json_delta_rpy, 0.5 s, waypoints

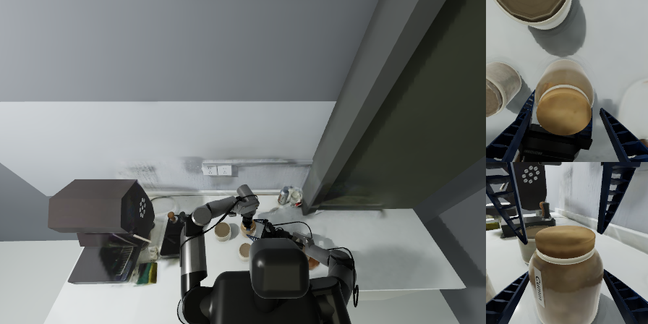R 414 1 59, 37 92 -11, 93 -38 0, 97. L 422 17 120, 0 -1 -100, 99 -10 0, 89. Camera -71 74 1200, 67 -2 -74, -2 -100 1

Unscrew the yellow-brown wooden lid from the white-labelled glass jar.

{"right": {"position": {"x": 0.4, "y": -0.3, "z": -0.2}, "rotation": {"roll": 0.1, "pitch": 0.0, "yaw": 0.0}, "grip": 0.84}, "left": {"position": {"x": -1.2, "y": 0.0, "z": -2.0}, "rotation": {"roll": 0.4, "pitch": 0.0, "yaw": 0.0}, "grip": 0.56}}
